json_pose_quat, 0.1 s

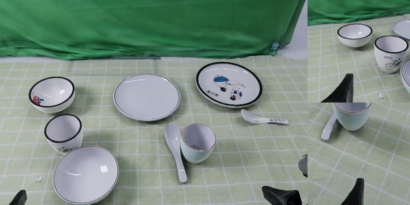R 210 -198 128, 66 29 -69, 45 -89 5, 79. L 178 267 141, 96 -15 -24, -17 -98 -6, 99. Camera 16 34 508, 69 -2 -72, 0 -100 3
{"right": {"position": [0.210, -0.198, 0.128], "rotation": [0.067, -0.892, -0.226, -0.385], "gripper": 0.079}, "left": {"position": [0.178, 0.267, 0.141], "rotation": [0.032, 0.782, -0.085, 0.617], "gripper": 0.099}}

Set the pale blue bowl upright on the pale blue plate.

{"right": {"position": [0.234, -0.121, 0.123], "rotation": [0.112, -0.909, -0.273, -0.296], "gripper": 0.063}}
